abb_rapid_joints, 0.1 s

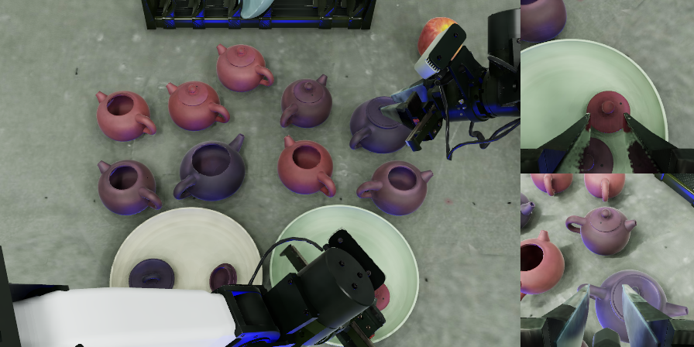R joints 2 109 81 -27 -37 -42, 469 -187 118, 42 61 -68, 82 -57 -1, 25. L joints -66 109 62 3 -11 -8, 222 -131 57, 43 -57 -70, -80 -59 -1, 26. Camera -15 -3 724, 52 0 -85, 1 -100 1
T_ROB_R: MoveAbsJ [2.3,109.5,80.8,-26.5,-37.1,-41.7], vmax, fine, tool0;
T_ROB_R: g_MoveTo 25.2;
T_ROB_L: MoveAbsJ [-66.5,109.3,61.7,2.7,-10.9,-7.7], vmax, fine, tool0;
T_ROB_L: g_MoveTo 25.5;

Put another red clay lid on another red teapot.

T_ROB_R: g_MoveTo 25.1;
T_ROB_L: MoveAbsJ [-65.5,112.4,63.9,3.5,-8.7,-7.2], vmax, fine, tool0;
